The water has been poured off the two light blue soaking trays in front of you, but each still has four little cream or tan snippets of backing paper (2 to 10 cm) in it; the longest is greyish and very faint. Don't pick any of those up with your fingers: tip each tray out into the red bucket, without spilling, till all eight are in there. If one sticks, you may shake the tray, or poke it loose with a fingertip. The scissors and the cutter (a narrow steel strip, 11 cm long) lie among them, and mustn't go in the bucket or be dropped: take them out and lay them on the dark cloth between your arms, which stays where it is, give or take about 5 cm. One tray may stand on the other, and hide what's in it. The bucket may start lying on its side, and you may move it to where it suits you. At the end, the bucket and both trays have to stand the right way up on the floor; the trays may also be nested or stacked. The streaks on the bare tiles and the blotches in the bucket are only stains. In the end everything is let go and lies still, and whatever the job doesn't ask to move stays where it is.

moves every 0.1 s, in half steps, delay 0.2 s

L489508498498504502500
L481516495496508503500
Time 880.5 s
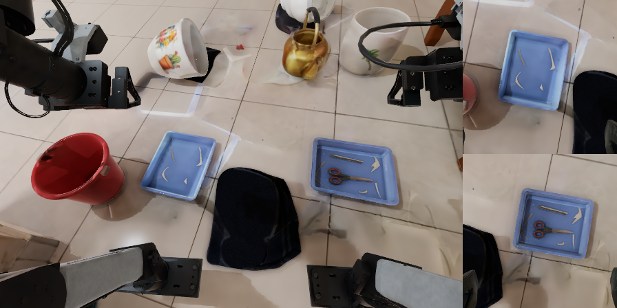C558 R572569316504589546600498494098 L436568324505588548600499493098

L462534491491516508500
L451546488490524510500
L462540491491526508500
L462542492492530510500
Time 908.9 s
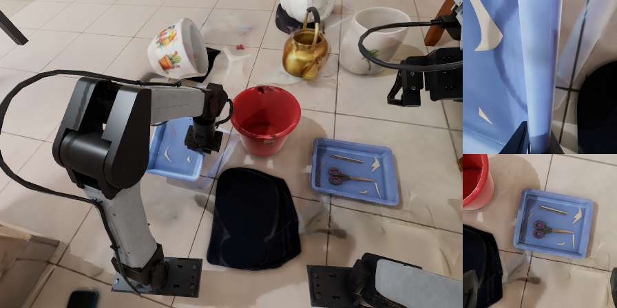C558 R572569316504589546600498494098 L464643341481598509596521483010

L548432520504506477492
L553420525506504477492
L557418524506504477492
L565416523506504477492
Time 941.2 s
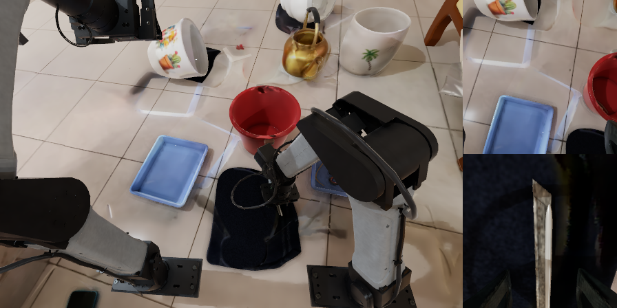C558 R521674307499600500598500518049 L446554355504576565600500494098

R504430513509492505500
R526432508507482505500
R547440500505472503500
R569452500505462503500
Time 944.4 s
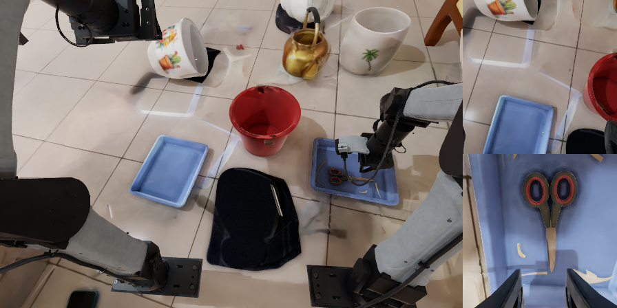C558 R584650324499600496520504598033 L446554355504576565600500494098

R522500519506496499500
R521500517506498497500
R521502517506498497500
R519500515
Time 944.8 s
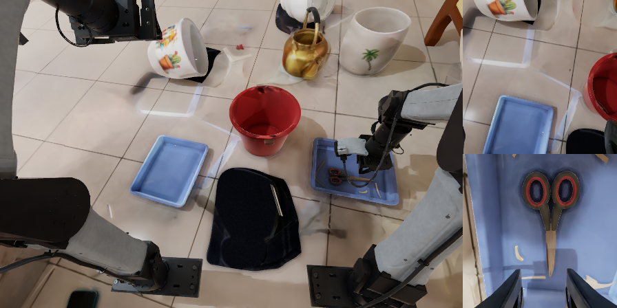C558 R585653324498600496517504598033 L446554355504576565600500494098

R516498511
R516494511
R516492511
R516492511
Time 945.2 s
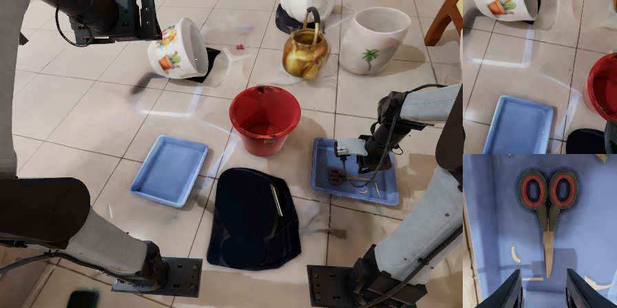C558 R585654325499600496517504598033 L446554355504576565600500494098

R516492511
R516492511
R512494512
R508496509
R505498503
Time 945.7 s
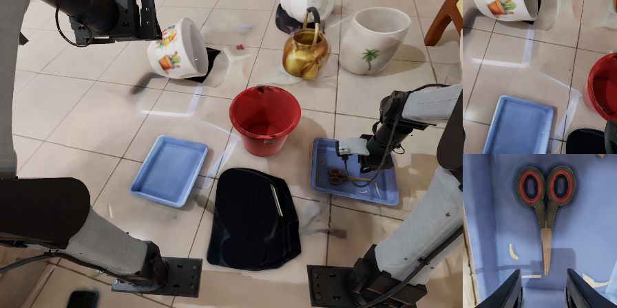C558 R586653325499600497517503599033 L446554355504576565600500494098

hold
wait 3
R504520499
R508542499
R508568488
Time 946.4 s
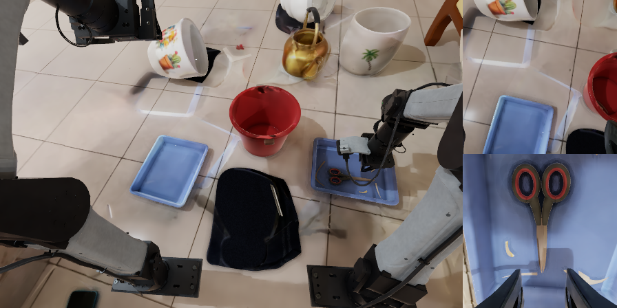C558 R587653326500600499516501599033 L446554355504576565600500494098

R506584475492500503500
R501588461489500506500
R497584460487498506500
R496576466491498506500
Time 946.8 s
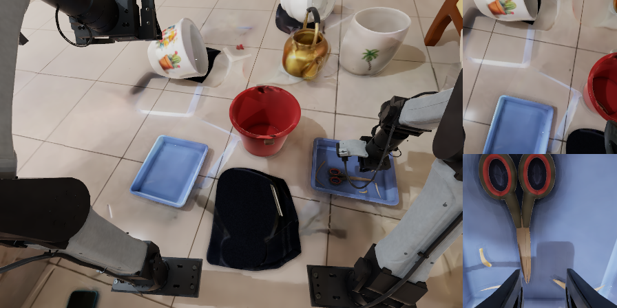C558 R591663329501600502517498598033 L446554355504576565600500494098

R491560471492498503500
R489548470492500503500
R487536470492500503500
R487530472492500503500
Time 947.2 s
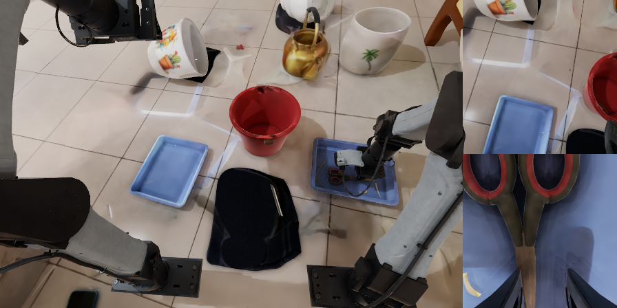C558 R592674328500600501517499599033 L446554355504576565600500494098

R487530472492500503500
R485530472492500503500
R485530472492500503500
R485530472492500503500
R485530472492500503467
R485530472492500503467
R486526480496500503491
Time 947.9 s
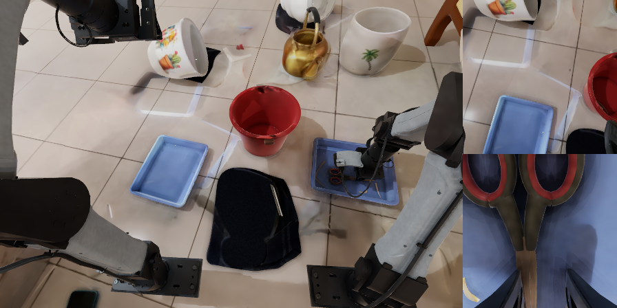C558 R592674327500600500517500599021 L446554355504576565600500494098

R484526476495500505500
R483526475495500505500
R483526475493500505500
R483526475493500505500
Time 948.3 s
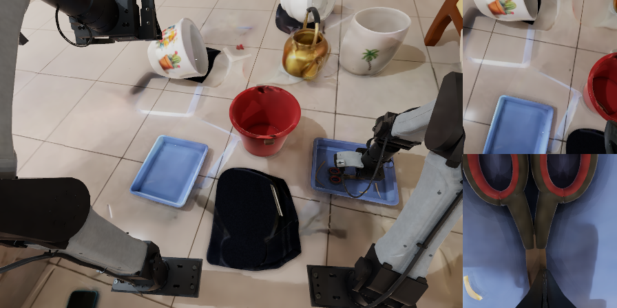C558 R592674327501600500517500599000 L446554355504576565600500494098

R483526475495500505500
R483526475495500505500
R483526475493500505500
R489510486498500502500
R493494497504500499500
R496462503506500499500
R497430505506500499500
R490416490500500502500
R487416484496500503500
R490446488
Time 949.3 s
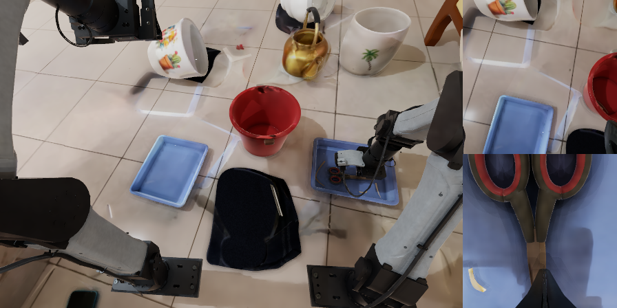C558 R592670327501600500517500599000 L446554355504576565600500494098

R494468499
R497476507
R497476507
R497478507
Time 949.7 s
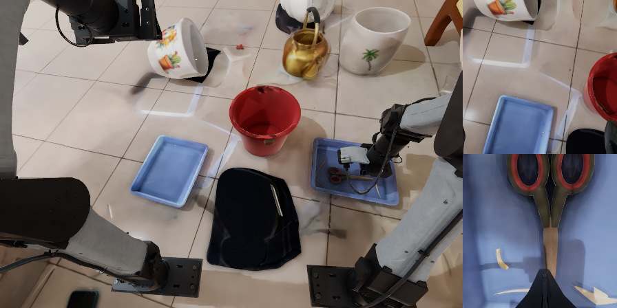C558 R591665324499600497517503598000 L446554355504576565600500494098

R499478508
R499480506
R499486504
R496494503
hold
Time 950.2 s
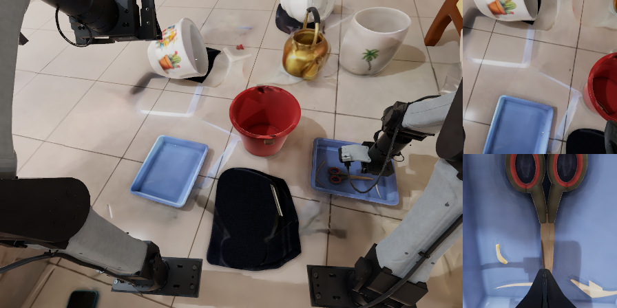C558 R591662325500600498517502599000 L446554355504576565600500494098

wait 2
R498506498500500502514
R496512501500500502514
R494524501500498502538
R492536499500498502529
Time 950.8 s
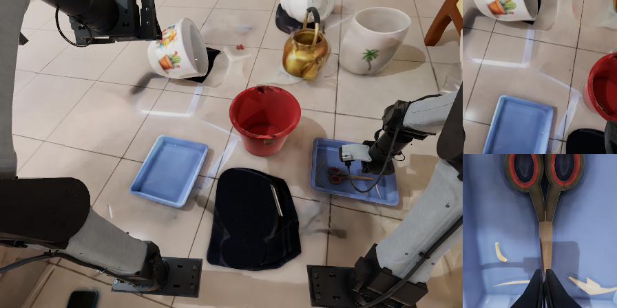C558 R591662325500600499517501599009 L446554355504576565600500494098

R491552495496498503514
R485564484493498505500
R482570477489498506500
R481558475491498506500
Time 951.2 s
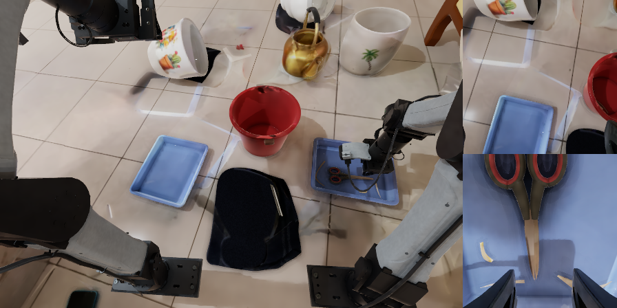C558 R593663328502600503517497599043 L446554355504576565600500494098

R481552473489498506500
R481552473489498506500
R481554473489498506500
R481552475491498506500
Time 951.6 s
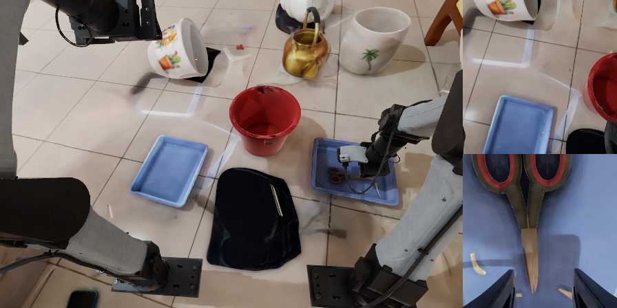C558 R593667328502600503517497599043 L446554355504576565600500494098

R481544473491498506500
R481544473491498506500
R479548471489498506500
R478546469489498506500
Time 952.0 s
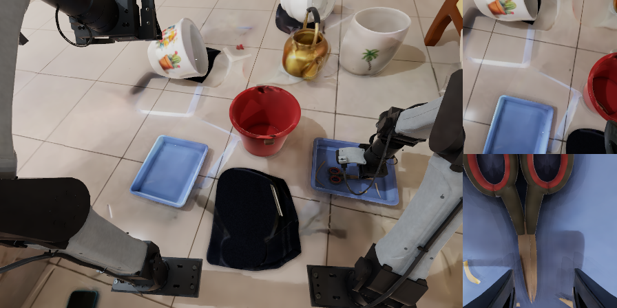C558 R593670329502600503517497598043 L446554355504576565600500494098

R478540469489498506500
R481534471489498506500
R481534473491498506500
R481534473491498506500
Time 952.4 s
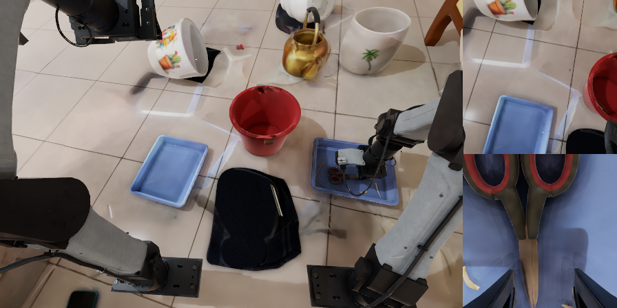C558 R593672328502600503517497599043 L446554355504576565600500494098

R481534473491498506500
R481528475491498506500
R487516486494498503500
R495506497
R496504499
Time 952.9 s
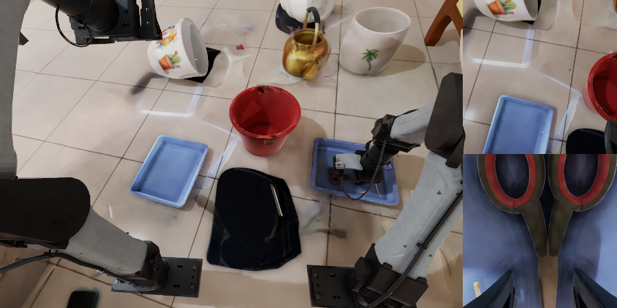C558 R591675325500600499517501599043 L446554355504576565600500494098

R496504499
R496504499
R496504499
R498504498
R498504498
R498504498
R498504498
R497504496
R498502498
R497504496498500500460
R498502498500500500460
R499502494498500500482
R500504490496502501488
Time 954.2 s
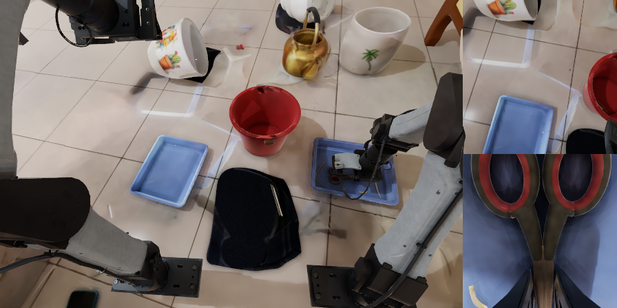C558 R591675326500600500516500599016 L446554355504576565600500494098

R501502492498502500488
R501502494498502500488
R501502494
R501502494
R505488503504500499490
R511472514508500497490
R511444516509500496490
R512416520511502496490
R508402511506502497490
R511396516508500497490
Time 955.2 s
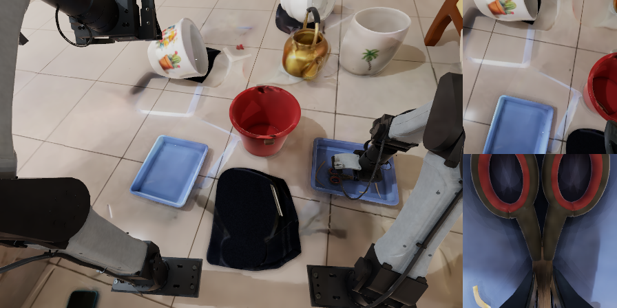C558 R590675324499600497516503599013 L446554355504576565600500494098

R517416527511500494490
R521436541517500493490
R525446548521502490490
R525446548521502490490
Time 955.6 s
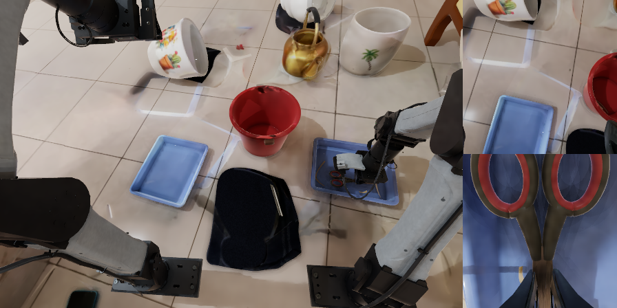C558 R587668319496599490516510598013 L446554355504576565600500494098

R525446548521500490490
R525446548521500490490
R524452544519500491490
R517466529513500494490
R510484512
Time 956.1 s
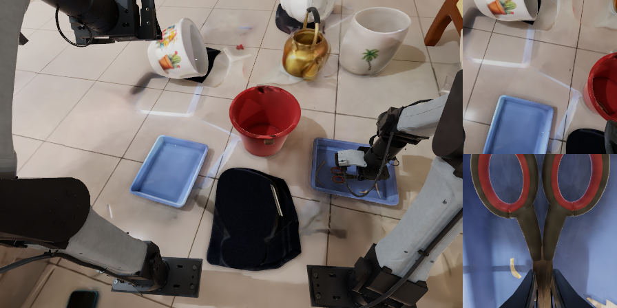C558 R589664323498600495516505599013 L446554355504576565600500494098

R504496501
hold
hold
hold
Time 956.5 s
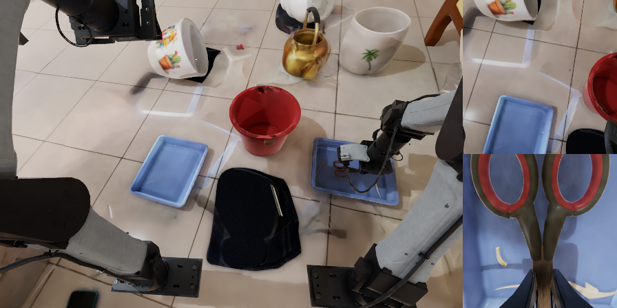C558 R590661325499600499516501599013 L446554355504576565600500494098

R491500495
R480500489
R454502472
R427508456
R433512457492502503490
R433510455492504501490
R431510453494506501490
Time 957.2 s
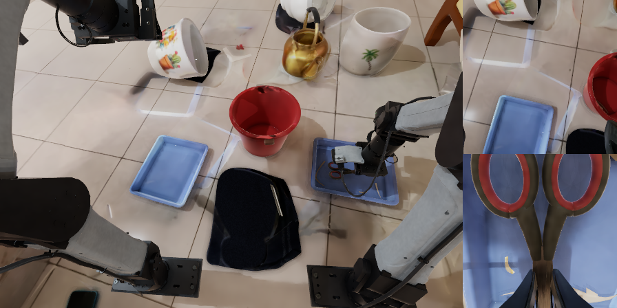C558 R584660323500600501514499599013 L446554355504576565600500494098

R417508446494506501490
R415508446494506501490
R417508444494508501490
R419508443494508501490
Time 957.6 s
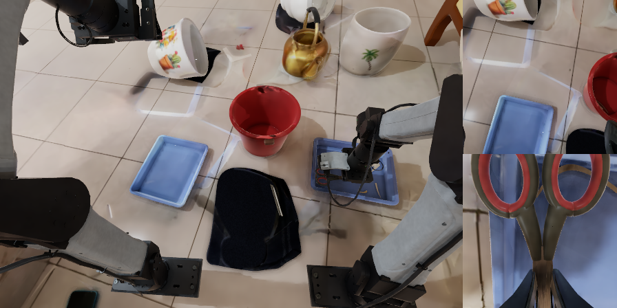C558 R572660318500600500513500599013 L446554355504576565600500494098

R421508441494508501490
R421508441494510501490
R421508441494510499490
R423510443494510499490
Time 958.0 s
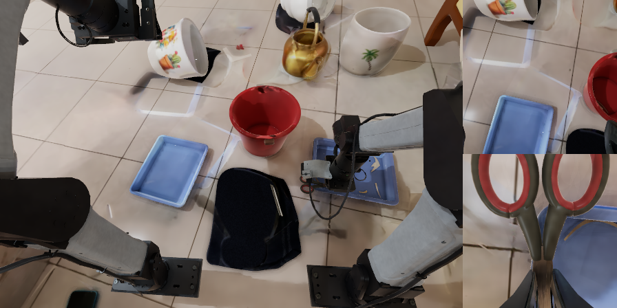C558 R559659312500600501512499599013 L446554355504576565600500494098

R425512442494512499490
R429514442494512499490
R428516440494512499490
R428518440494512499490
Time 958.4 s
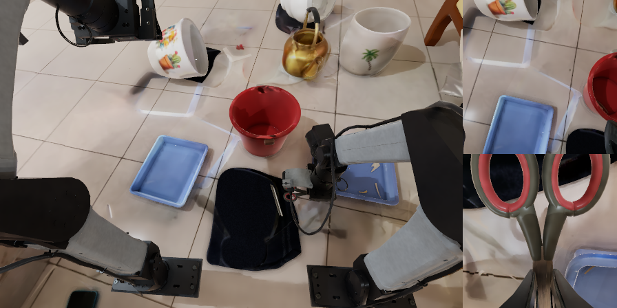C558 R545658306499600501511499599013 L446554355504576565600500494098

R430520439493512497490
R433524441493514497490
R435530440493514497490
R441534439493514495490
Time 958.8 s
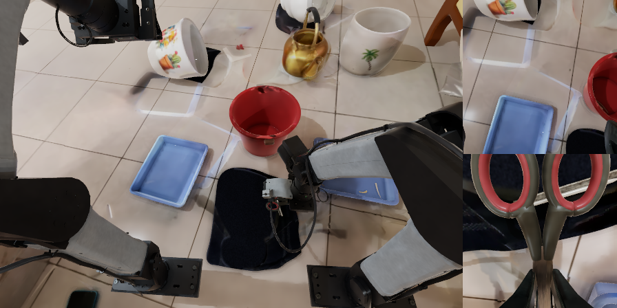C558 R531659300499600501510499599013 L446554355504576565600500494098

R448544434489514494490
R459548438488514492490
R467546449490514492490
R481536463493512493490
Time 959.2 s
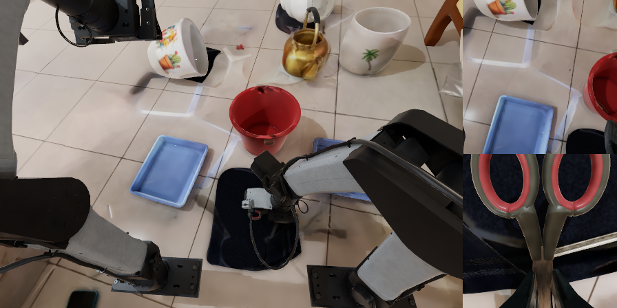C558 R518662294498600502511498599013 L446554355504576565600500494098

R485534474495510495490
R486534480495508495490
R488536478495506495490
R491534481495504495490
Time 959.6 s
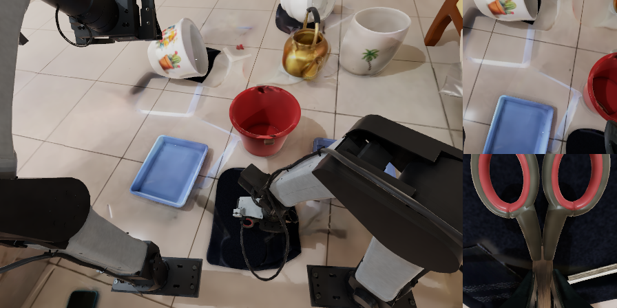C558 R513666290499600501514500599013 L446554355504576565600500494098

R497526484495504495490
R502528486495504495490
R502530487497504494490
R504534487497502494490
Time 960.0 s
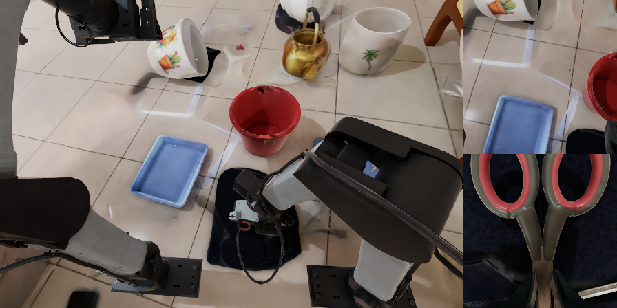C558 R510669288499600500515500599013 L446554355504576565600500494098

R508528486495502495490
R510526486495502495490
R510526486495502495490
R512524486495502493490
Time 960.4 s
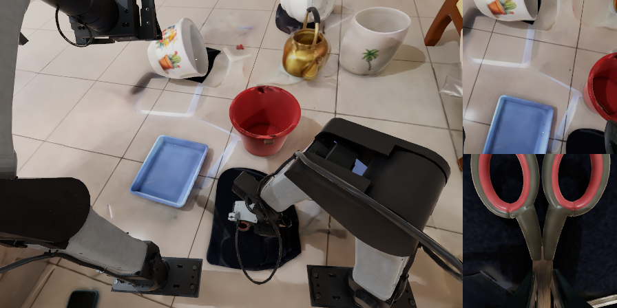C558 R509671288498600501515500599013 L446554355504576565600500494098

R514522485495502493490
R512518486495502495538
R512518486495502495538
R512518486495502495525
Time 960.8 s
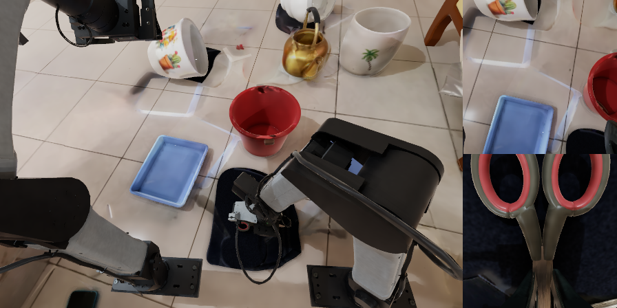C558 R509672288498600501516500599019 L446554355504576565600500494098

R512518486495502493500
R512514486495500495500
R506508491
R503504495
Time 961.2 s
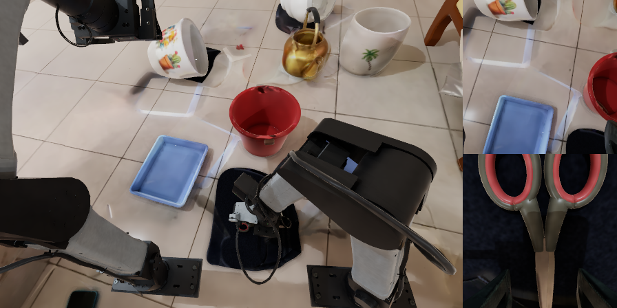C558 R510673288500600499516501599049 L446554355504576565600500494098

R503504495
R503502495
hold
hold
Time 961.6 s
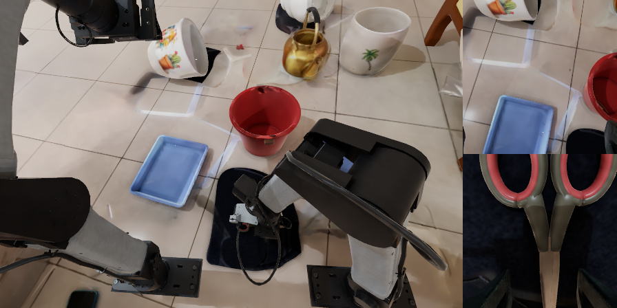C558 R511674287501600499516501599049 L446554355504576565600500494098

R500494500
R496488503502500502500
R493474505
R490458510505500505500
R495442517507502505500
R502434520509502505500
R529442525510502500500
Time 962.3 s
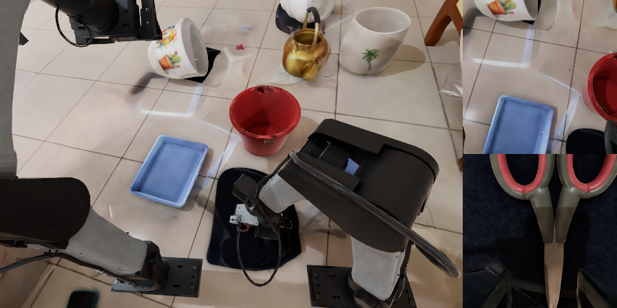C558 R511671286501600498516502599049 L446554355504576565600500494098

R553448533511504496500
R556464529509502492500
R568474527510500490500
R577478531512500490500
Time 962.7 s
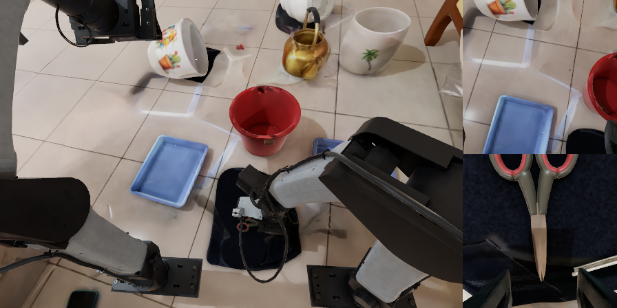C558 R514663289501600500519500598049 L446554355504576565600500494098

R591476535514500487500
R566480527512498490500
R567480523512496488500
R577480521512498488500
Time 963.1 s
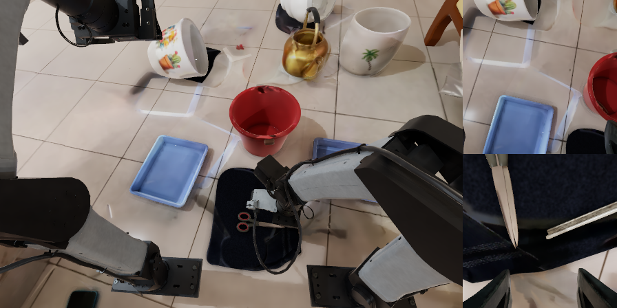C558 R525660293505600505522494597049 L446554355504576565600500494098

R594476526514500485500
R571480520510498488500
R572480516510496486500
R579480512510496486500
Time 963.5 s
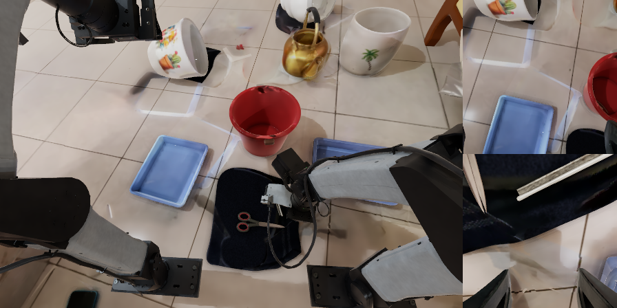C558 R536658297509599510524488596049 L446554355504576565600500494098

R596476514513498483500
R571482510510496488500
R570482508510496486500
R580480504512498486500
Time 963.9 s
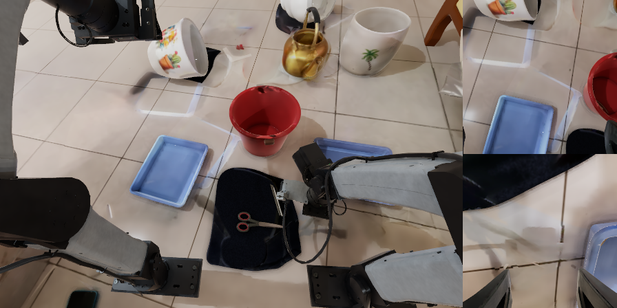C558 R547655299514598514525483595049 L446554355504576565600500494098

R594476504513500483500
R569482502510496486500
R569484498507494484500
R576486495507496484500
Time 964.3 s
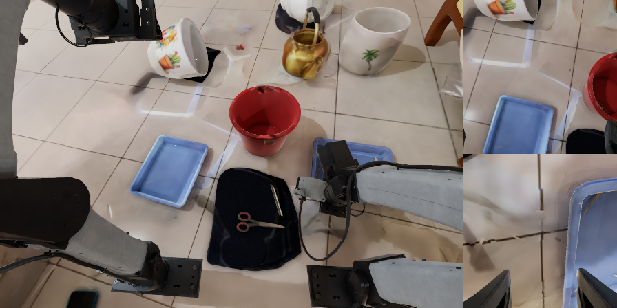C558 R558653300519596520527475593049 L446554355504576565600500494098

R584484493509498484500
R560488494506496487500
R550496493502494489500
R546502496502496489500
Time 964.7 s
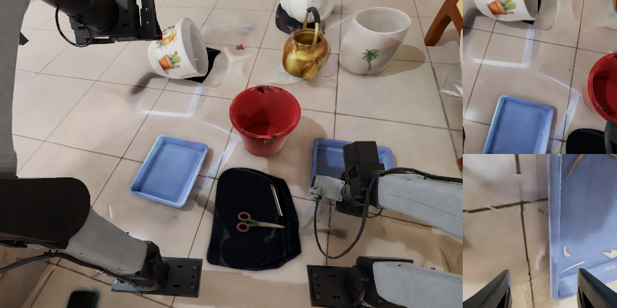C558 R569651301524594525527468591049 L446554355504576565600500494098

R546506494503498491500
R535510490499496494500
R522516488495496495500
R515518491495496497500
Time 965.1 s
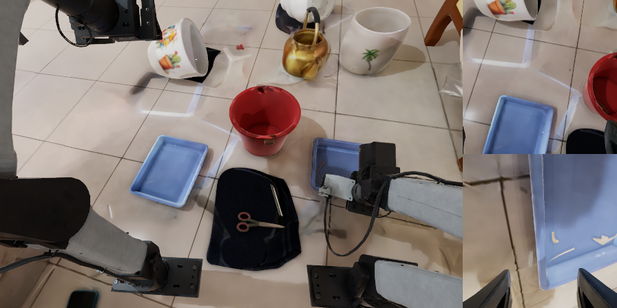C558 R576651302528591529526463589049 L446554355504576565600500494098

R511520492
R511520492
R508516490
R506516491
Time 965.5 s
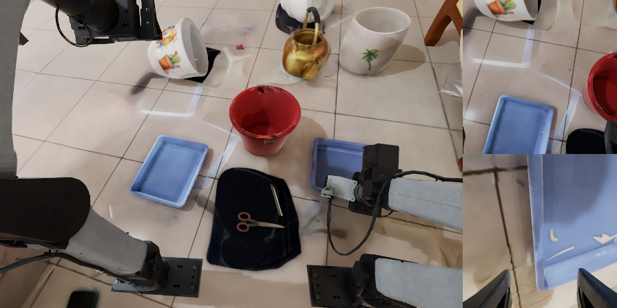C558 R578653303529591530524463590049 L446554355504576565600500494098

R507518493
R505514491
R504510487
R504506487
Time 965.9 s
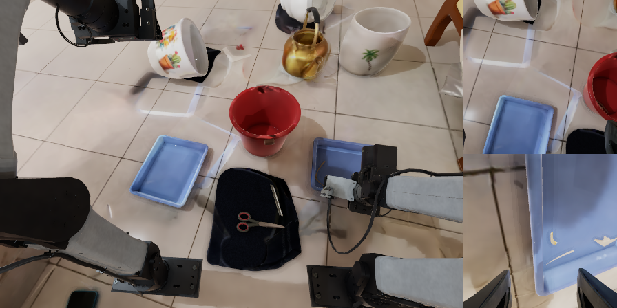C558 R579655304529591530524463590049 L446554355504576565600500494098

R504504487
R504504487
R504504489
R503502493
hold
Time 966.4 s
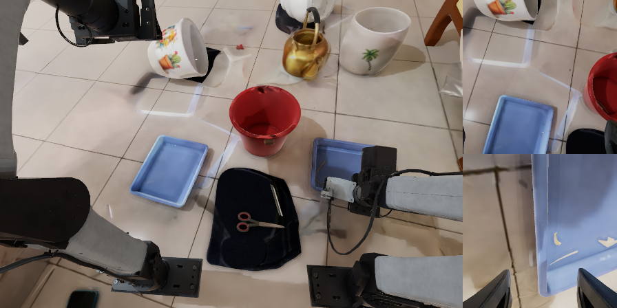C558 R579656303529591529524464590049 L446554355504576565600500494098

hold
hold
hold
R503510504
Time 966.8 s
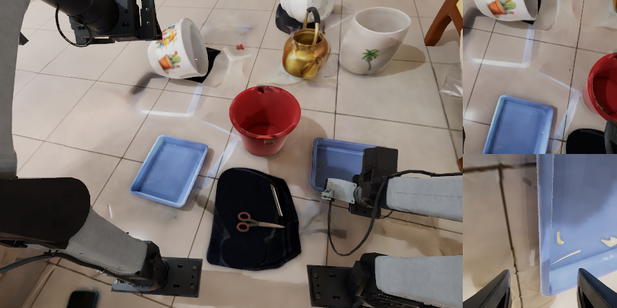C558 R579656302529592528524465591049 L446554355504576565600500494098

R506520509
R508540513
R508554513
R506558513
R505556515
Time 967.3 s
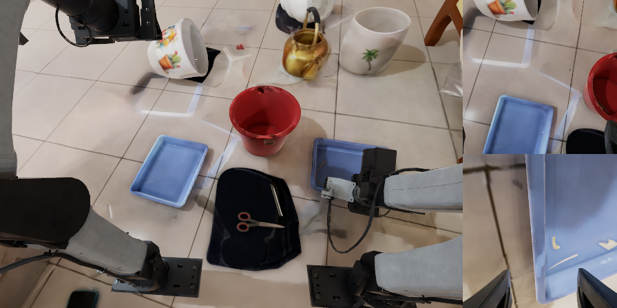C558 R580660305529591530524463590049 L446554355504576565600500494098

R505546519
R506538525
R507526527
R506518525
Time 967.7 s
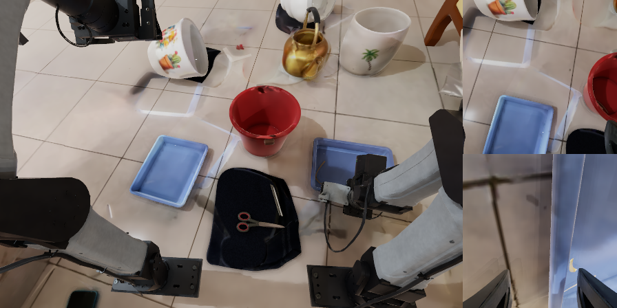C558 R581669305529592527524466591049 L446554355504576565600500494098

R506508521504500499480
R505502519504500499480
R505500519504500499491
R503500518
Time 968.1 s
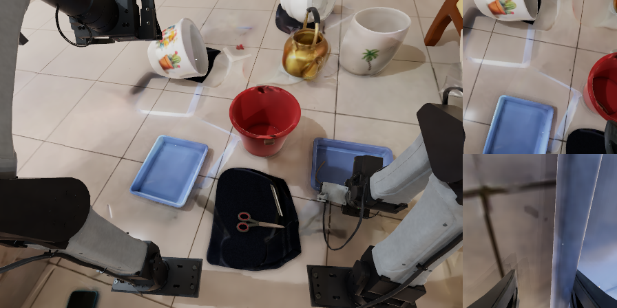C558 R581672306529592527524466591035 L446554355504576565600500494098

R503500518
R503500518
R502500514502500500470
R501500508502500500470
